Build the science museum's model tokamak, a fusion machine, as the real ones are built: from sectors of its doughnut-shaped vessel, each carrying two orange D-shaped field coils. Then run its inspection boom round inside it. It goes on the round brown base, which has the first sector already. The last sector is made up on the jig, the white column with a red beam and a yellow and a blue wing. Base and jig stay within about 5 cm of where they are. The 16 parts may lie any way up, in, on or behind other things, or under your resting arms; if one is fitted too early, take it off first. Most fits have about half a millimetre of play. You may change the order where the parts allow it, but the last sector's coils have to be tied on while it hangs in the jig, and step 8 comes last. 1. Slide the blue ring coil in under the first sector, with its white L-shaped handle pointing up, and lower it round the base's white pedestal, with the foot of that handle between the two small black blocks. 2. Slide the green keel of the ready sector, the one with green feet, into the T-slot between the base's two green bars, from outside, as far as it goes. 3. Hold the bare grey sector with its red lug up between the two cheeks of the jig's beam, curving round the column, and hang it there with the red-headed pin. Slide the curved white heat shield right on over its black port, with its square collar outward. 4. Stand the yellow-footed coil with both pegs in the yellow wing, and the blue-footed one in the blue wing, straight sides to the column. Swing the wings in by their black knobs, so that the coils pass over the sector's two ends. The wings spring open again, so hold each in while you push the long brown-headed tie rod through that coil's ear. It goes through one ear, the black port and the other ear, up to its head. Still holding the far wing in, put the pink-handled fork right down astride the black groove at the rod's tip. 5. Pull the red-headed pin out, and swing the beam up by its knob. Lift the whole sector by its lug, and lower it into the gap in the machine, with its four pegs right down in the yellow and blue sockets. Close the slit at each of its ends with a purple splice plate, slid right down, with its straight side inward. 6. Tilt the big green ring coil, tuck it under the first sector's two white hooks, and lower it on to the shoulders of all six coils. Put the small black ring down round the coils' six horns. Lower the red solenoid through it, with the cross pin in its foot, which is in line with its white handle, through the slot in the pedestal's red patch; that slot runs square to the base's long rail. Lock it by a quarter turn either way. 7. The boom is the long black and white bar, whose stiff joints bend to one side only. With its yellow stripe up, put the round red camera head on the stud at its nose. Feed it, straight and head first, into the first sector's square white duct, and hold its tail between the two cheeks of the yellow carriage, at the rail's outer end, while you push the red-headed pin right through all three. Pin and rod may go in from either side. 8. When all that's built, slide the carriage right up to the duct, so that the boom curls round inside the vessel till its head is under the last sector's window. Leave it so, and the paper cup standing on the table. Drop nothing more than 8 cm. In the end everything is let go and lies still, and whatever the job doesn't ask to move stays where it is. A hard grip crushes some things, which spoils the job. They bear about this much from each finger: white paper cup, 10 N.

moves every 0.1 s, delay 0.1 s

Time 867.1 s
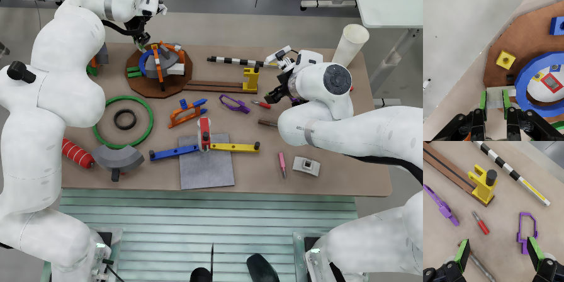C564 R559727408482583553579480558082e604621281 L438744467496600503567505426027e418652349

L504498496501500501490
hold
hold
hold
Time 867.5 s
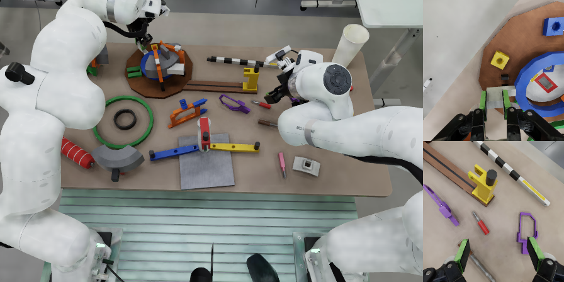C564 R559727408482583553579480558082e604621281 L439744465495600504567506426027e419650348

hold
hold
hold
L500503501
L499506502
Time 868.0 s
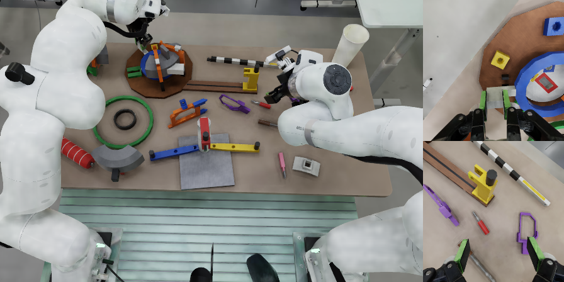C564 R559727408482583553579480558082e604621281 L439744465495600504567506426027e419651348

L499507502
L499505502
L499505501499500499490
L499506501499500498490
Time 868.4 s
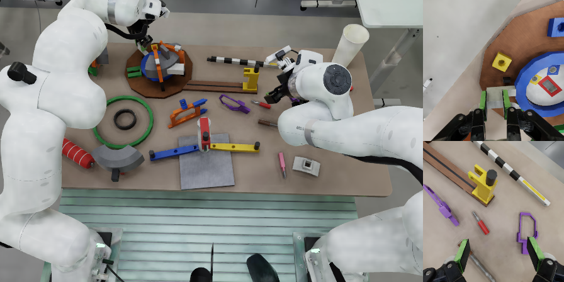C564 R559727408482583553579480558082e604621281 L439746466495600504568506426027e419652349

L499507501498500498490
L499506500498500498490
L500505500498500498490
L500506500498500498490
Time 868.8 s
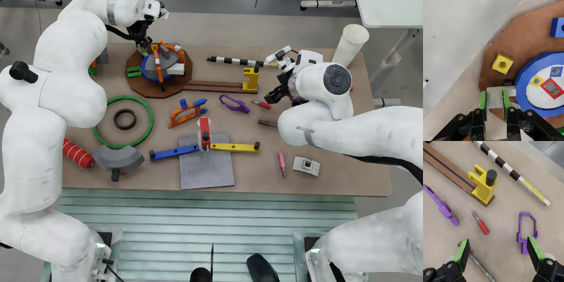C564 R559727408482583553579480558082e604621281 L439748466498600502568503427027e419653350

L500506500498500498490
L500506500497500498490
L500504500
L500503500
